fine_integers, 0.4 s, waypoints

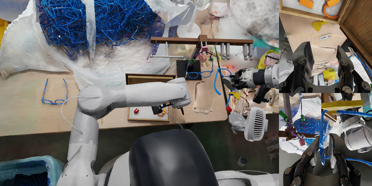R 401 -277 323, 21 66 -72, -86 48 19, 17. L 393 -114 102, 23 -10 -97, 93 32 18, 50. Camera 45 54 1144, 34 0 -94, 2 -100 0
40147,-27686,32314,-11890,22018,7011,1744,39345,-11363,10239,16968,23470,738,4958

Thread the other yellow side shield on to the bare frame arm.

40157,-27690,32297,-11909,22029,7003,0,39873,-12001,7755,16844,24555,891,5061
